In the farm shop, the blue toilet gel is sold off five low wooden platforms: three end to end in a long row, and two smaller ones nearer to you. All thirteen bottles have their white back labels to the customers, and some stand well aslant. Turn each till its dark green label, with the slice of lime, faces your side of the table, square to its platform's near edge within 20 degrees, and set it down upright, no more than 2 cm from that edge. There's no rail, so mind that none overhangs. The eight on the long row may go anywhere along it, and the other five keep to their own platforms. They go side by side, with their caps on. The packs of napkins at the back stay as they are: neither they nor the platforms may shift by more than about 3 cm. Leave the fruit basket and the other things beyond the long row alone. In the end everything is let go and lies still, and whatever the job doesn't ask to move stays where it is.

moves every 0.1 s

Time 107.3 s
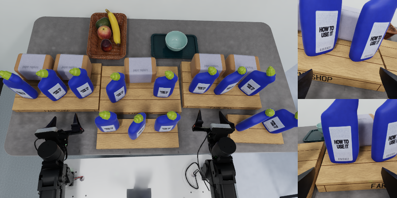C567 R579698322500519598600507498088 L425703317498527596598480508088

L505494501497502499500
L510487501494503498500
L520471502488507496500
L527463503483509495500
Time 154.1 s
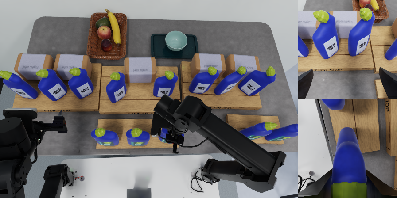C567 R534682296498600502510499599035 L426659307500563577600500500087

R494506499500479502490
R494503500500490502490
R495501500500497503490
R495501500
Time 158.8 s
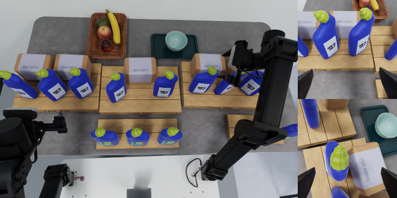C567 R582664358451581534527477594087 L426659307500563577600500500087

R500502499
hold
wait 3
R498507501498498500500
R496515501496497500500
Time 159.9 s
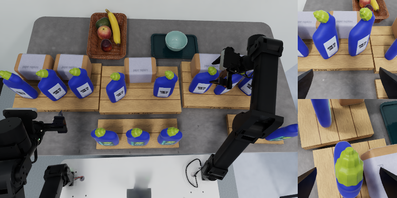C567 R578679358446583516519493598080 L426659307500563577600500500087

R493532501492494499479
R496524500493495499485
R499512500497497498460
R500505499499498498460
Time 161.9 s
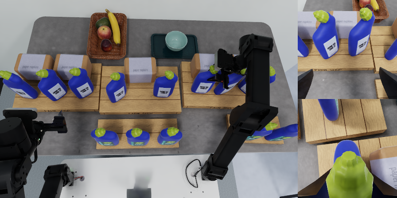C567 R577685358449586506513502599037 L426659307500563577600500500087

R496495501501500503490
R498497500
hold
hold
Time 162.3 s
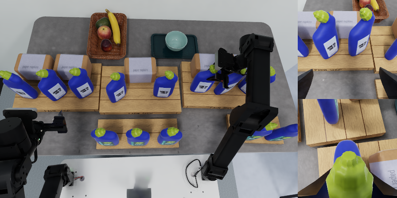C567 R576684358447584506513501599037 L426659307500563577600500500087

hold
R499497499500509500490
R499493498500517500490
R499490497501532500490
R499490497502543500490
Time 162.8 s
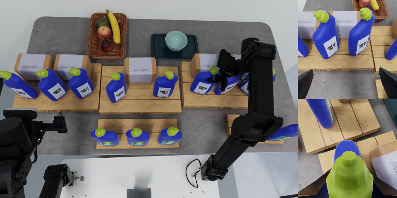C567 R575681355450584519538502592037 L426659307500563577600500500087

R501493498501551500490
R505496501501554499490
R511499504502556498490
R515499505503557497490
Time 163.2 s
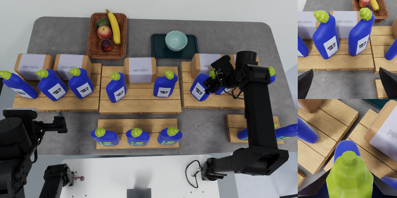C567 R574681350469586542585505552037 L426659307500563577600500500087

R518497506504557496490
R520495506505558496490
R522494505506559496490
R524493504507559495490
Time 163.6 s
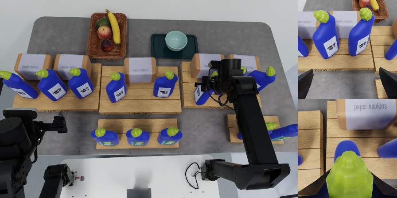C567 R576683347501588548599504491037 L426659307500563577600500500087

R525492503507560494490
R526491501506560494490
R526490499506561493490
R527489497506560491490
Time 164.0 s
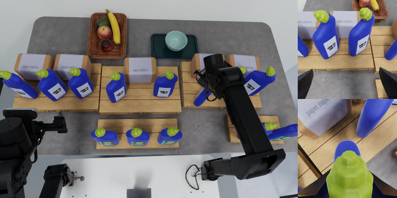C567 R579683344529590533572502430037 L426659307500563577600500500087

R527490496505559490490
R527491494505557489490
R525491495505545488490
R524491496504534487490
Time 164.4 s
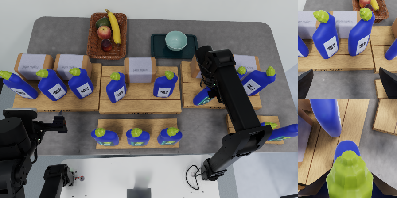C567 R581683342542591508518500402037 L426659307500563577600500500087

R522490500504519486490
R520491501503508486490
R519491503502502486490
R519491504502500486490
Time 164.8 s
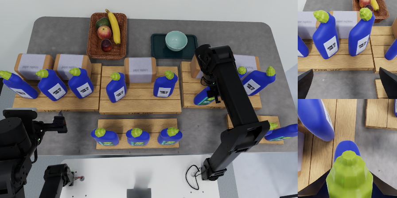C567 R582683341543590503506500400037 L426659307500563577600500500087

R519491505503499487490
R519491505503499487490
R517491504502499487490
R515492503502500489490
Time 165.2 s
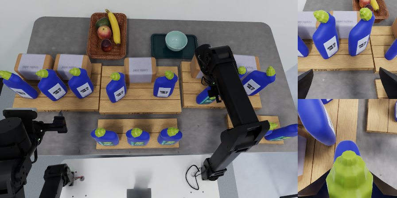C567 R584682342547588504506501400037 L426659307500563577600500500087

R512493502501500491490
R509495502501500494490
R506497502501500496490
R504498501
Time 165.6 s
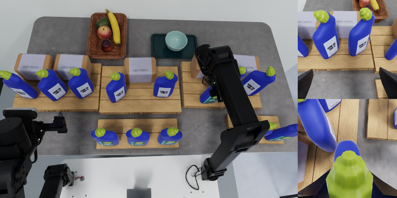C567 R586681342552585505507502400037 L426659307500563577600500500087

R502499501
R502499501
hold
hold
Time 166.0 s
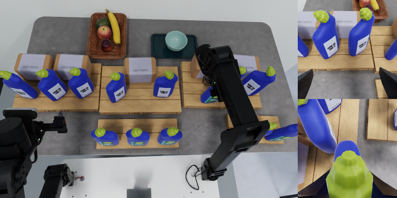C567 R587681342552585505506502400037 L426659307500563577600500500087

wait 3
R493503503499500499490
R487506506
R482509507498500499490
R481509506
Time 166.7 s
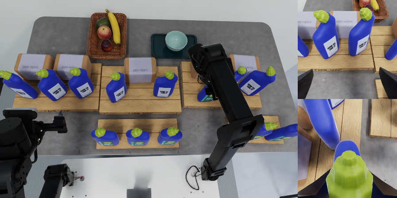C567 R582683345554584505507501400037 L426659307500563577600500500087

R485509503498501499490
R489510501
R495510499
R499510498
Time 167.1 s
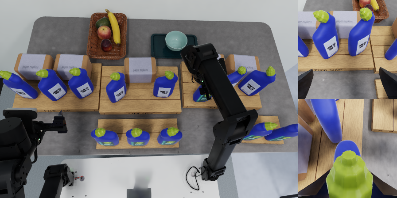C567 R578686346555584504507501400037 L426659307500563577600500500087

R498510498498500501490
R496509497497500502490
R497508497497500502540
R497507497497500502540
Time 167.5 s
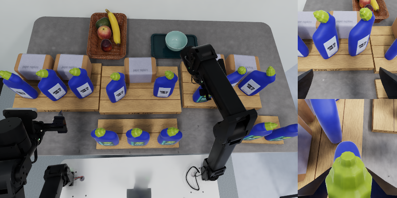C567 R579687346556583505507501400052 L426659307500563577600500500087

R497505497497501502540
R495504497498501504525
R497498497497496505511
R499492497497491506500
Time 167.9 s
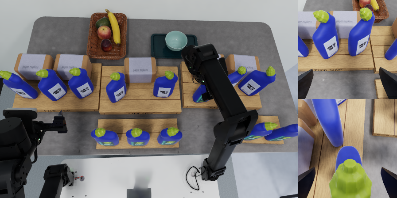C567 R580684346557582507510501401087 L426659307500563577600500500087

R508482500496479509500
R515477502494470512500
R527480503492461513500
R532485505491454514500
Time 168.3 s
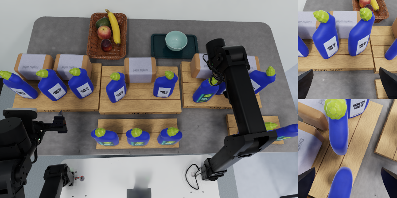C567 R592673347546587521543499410087 L426659307500563577600500500087

R534490505493449511500
R533493505495446508500
R532496504499444504500
R532497505502444501500
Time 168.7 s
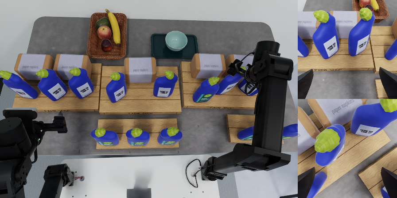C567 R611668345526590535585495448087 L426659307500563577600500500087

R534497509507444499500
R536496513510445499500
R539496517514445498500
R541495519518445498500
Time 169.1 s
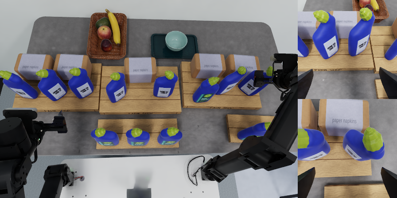C567 R628666346509587549600492497087 L426659307500563577600500500087

R536494519520450499500
R530495517520455501500
R517495515518465503500
R507496511515474505500
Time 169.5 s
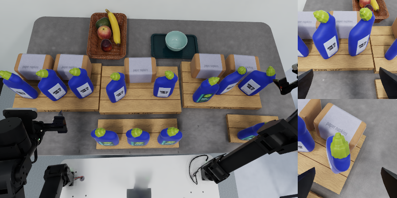C567 R647666350483577561588483545087 L426659307500563577600500500087

R496495510511484506500
R490496509509491507500
R489496509507495507500
R491496510507497506500
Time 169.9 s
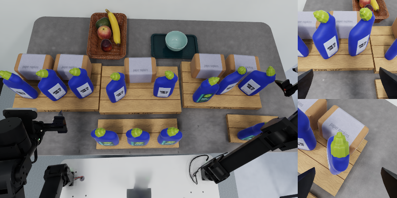C567 R647665350478576562584482552087 L426659307500563577600500500087

R492496510507497506500
R492496510507497506500
R493496508506497506500
R495497506505498504500
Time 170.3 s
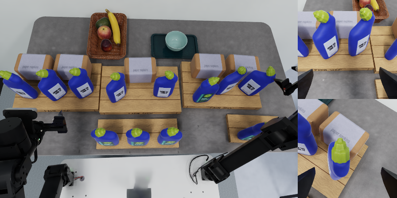C567 R646665351474572564583483553087 L426659307500563577600500500087

R496498504503499503500
R498498502
R498497501
R499498500
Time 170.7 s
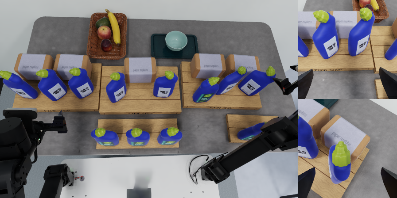C567 R645665352472571565583483553087 L426659307500563577600500500087

hold
hold
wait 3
R498508502499499501500
R496515505497497502500
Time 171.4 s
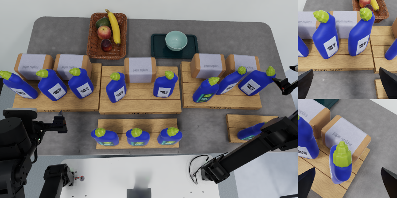C567 R644666352471571565583485553087 L426659307500563577600500500087

R493529509494495503500
R491540511492493504500
R492547511491492504489
R493547511491492504489
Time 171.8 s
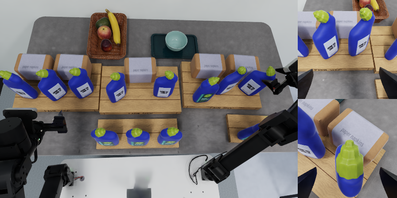C567 R640679357461574556579495561080 L426659307500563577600500500087

R494537508493493503479
R495528505494495502485
R498515501497497500460
R500508499498498499460
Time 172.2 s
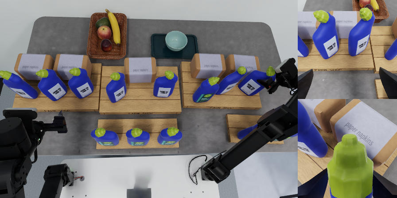C567 R638688359457575550576500565044 L426659307500563577600500500087

R502504499499499499460
R501504499498499499463
R501504499498499499463
R501504498499499499463
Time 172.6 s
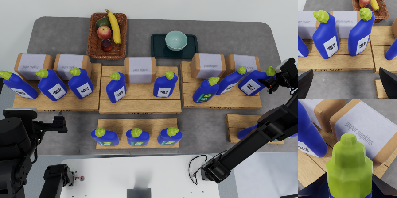C567 R639688359456575550576501565038 L426659307500563577600500500087

R501498498
R501493499
R501492499
R500489498
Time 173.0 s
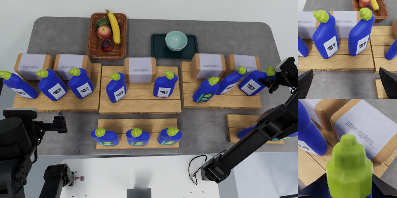C567 R639688359457577547575501567038 L426659307500563577600500500087

R499490499
R498491501
R497491503503501502490
R498491503503501502490
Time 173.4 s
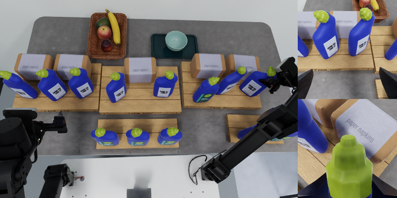C567 R639687358458578546575501567038 L426659307500563577600500500087

R498491502503501502490
R498491502503501502490
R497491503503500502490
R497492503503500502490
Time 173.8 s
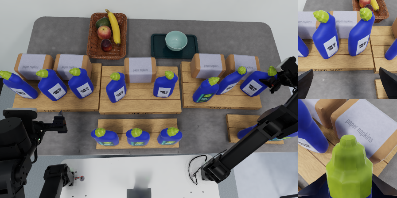C567 R639686358458578546575501566038 L426659307500563577600500500087

R497495503503500502490
R498497502
R498497502
R499497502
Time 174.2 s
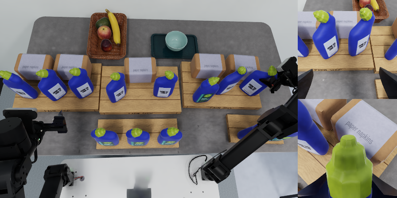C567 R639686358457577548575502566038 L426659307500563577600500500087

R499497501
R499498501
hold
hold
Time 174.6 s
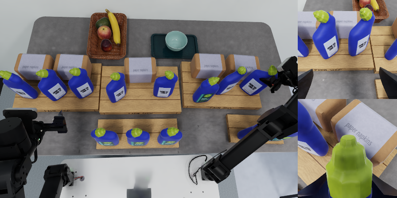C567 R639685359457576548575501566038 L426659307500563577600500500087

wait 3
R501496497500507500490
R501493495500513500490
R504488493501527499490
R508488492501537498490
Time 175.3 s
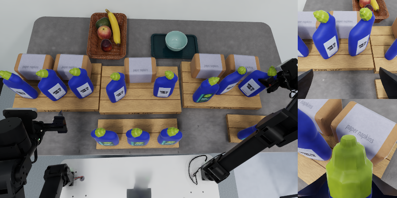C567 R636683355465576556587504549038 L426659307500563577600500500087

R513491493501546497490
R518493494500550496490
R519495495500552496490
R520493495501553496490
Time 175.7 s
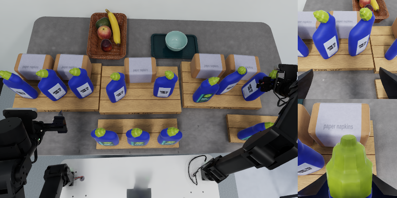C567 R636682351495577563600505501038 L426659307500563577600500500087

R522491494502553495490
R524490492502554493490
R524489491501555493490
R524488490501556492490
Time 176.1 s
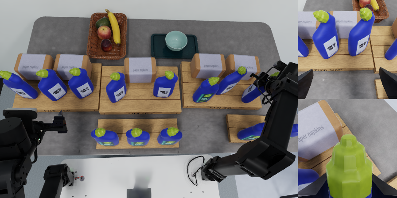C567 R637682348533581549579505439038 L426659307500563577600500500087

R521489488501557492490
R520489487501558491490
R518491487501556490490
R515493485500554489490
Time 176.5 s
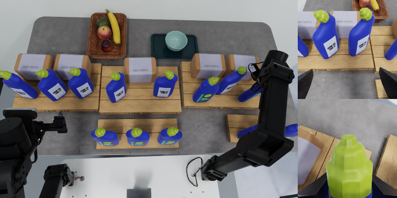C567 R636683346552583520529504405038 L426659307500563577600500500087

R515492485499544488490
R516491485498534487490
R519488487497521486490
R521486490496512485490
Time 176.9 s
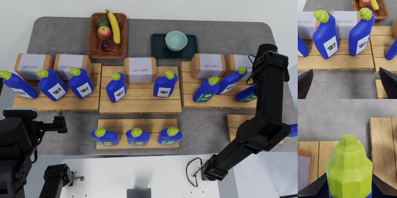C567 R635685344554584501497503400038 L426659307500563577600500500087

R521485492496506485490
R521485493496504485490
R521485493496504485490
R521485493496504485490
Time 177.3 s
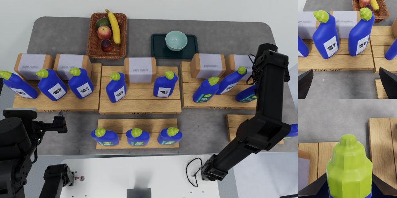C567 R636685344555584500496503400038 L426659307500563577600500500087

R519486493496504486490
R516488494496503488490
R513491494496503490490
R510492495497502492490
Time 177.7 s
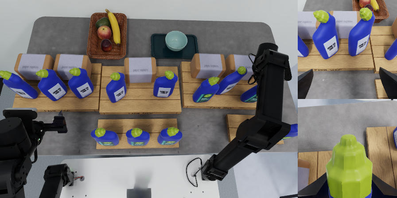C567 R639683344561579498494502400038 L426659307500563577600500500087

R508494496498502494490
R505496497499501496490
R503497498
R501498499
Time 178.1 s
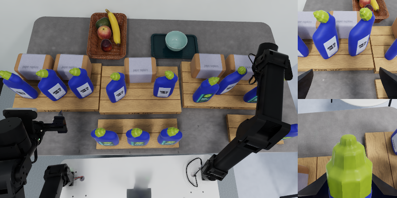C567 R640682343564577497493501400038 L426659307500563577600500500087

R501499498
hold
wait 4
R502508502
R504515503499500499490
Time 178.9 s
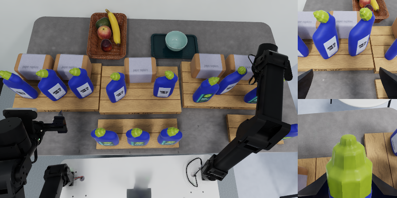C567 R640683343564576496493501400038 L426659307500563577600500500087

R505516504
R505513505499500499490
R503511504
R501511503
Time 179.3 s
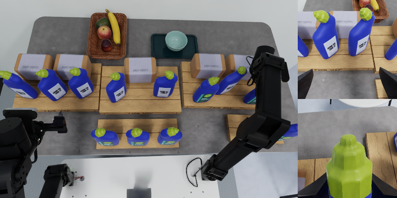C567 R642687344565576495492501400038 L426659307500563577600500500087

R498513501498499502490
R496514501497499504490
R496514501498499504540
R496513500498499504540
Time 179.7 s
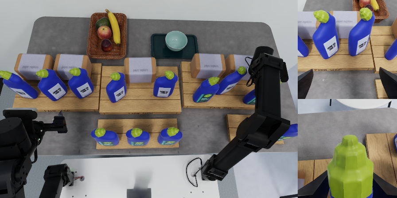C567 R642687344566575495493500400042 L426659307500563577600500500087

R496510501499499504540
R495508502499499505525
R490501502501498506510
R484496501501497507500
